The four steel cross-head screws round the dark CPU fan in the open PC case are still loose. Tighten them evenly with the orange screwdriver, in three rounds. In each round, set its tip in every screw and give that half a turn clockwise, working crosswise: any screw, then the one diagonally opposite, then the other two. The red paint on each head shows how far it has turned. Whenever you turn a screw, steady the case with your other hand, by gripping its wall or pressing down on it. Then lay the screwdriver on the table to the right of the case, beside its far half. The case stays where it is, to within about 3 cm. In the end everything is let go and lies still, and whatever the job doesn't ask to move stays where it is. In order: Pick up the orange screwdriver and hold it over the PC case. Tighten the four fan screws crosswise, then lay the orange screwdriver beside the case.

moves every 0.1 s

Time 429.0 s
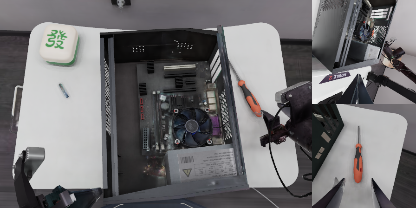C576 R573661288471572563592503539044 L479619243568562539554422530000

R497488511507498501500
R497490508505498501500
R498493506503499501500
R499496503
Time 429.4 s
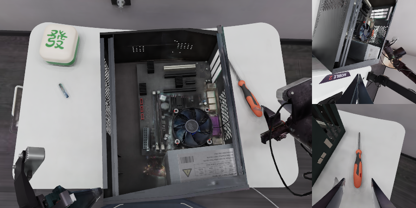C576 R573659290469569566591502541044 L479619243568562539554422530000

R499498501
hold
hold
hold
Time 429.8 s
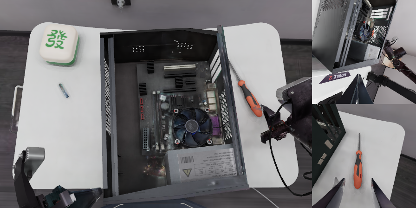C576 R573658290469568566591502541044 L479619243568562539554422530000

hold
hold
hold
hold
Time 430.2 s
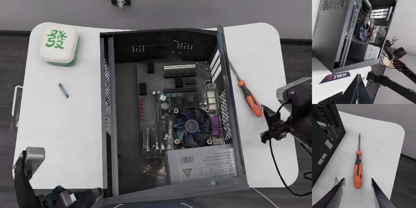C576 R573658290469568566591502541044 L479619243568562539554422530000

hold
hold
hold
hold
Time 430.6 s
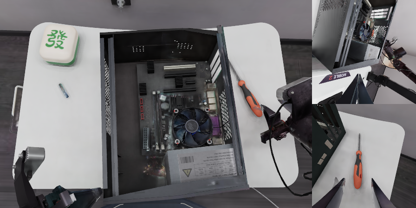C576 R573658290469568566591502541044 L479619243568562539554422530000

hold
hold
hold
hold
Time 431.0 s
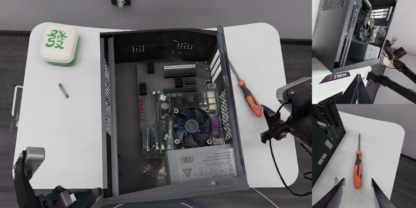C576 R573658290469568566591502541044 L479619243568562539554422530000

done
